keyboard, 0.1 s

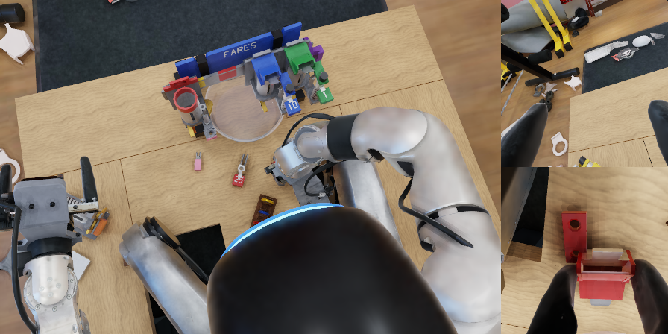R 75 749 160, 2 100 5, -89 4 -46, 38. L -280 515 114, -29 25 92, 90 40 17, 84. Camera 942, 0 97 22, 100 0 0

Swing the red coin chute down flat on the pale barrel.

R> x38
